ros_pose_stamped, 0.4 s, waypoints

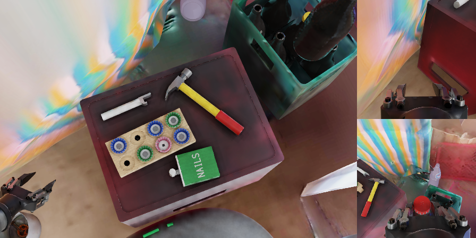R 448 -496 650, 49 41 -77, 64 -77 0, 36. L 406 234 276, 42 -45 -79, -67 -74 7, 55. Camera 136 -25 1389, 25 -10 -96, -36 -93 0
right_pose: {position: {x: 0.4480, y: -0.4965, z: 0.6502}, orientation: {x: -0.885, y: -0.321, z: -0.318, w: 0.117}}
right_gripper: {position: 0.0356}
left_pose: {position: {x: 0.4059, y: 0.2344, z: 0.2762}, orientation: {x: 0.887, y: -0.329, z: 0.291, w: 0.146}}
left_gripper: {position: 0.0552}

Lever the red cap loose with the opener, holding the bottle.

right_pose: {position: {x: 0.4481, y: -0.4965, z: 0.6503}, orientation: {x: -0.885, y: -0.321, z: -0.318, w: 0.116}}
right_gripper: {position: 0.0000}
left_pose: {position: {x: 0.4574, y: 0.1140, z: 0.3705}, orientation: {x: 0.778, y: -0.524, z: 0.271, w: 0.216}}
left_gripper: {position: 0.0550}
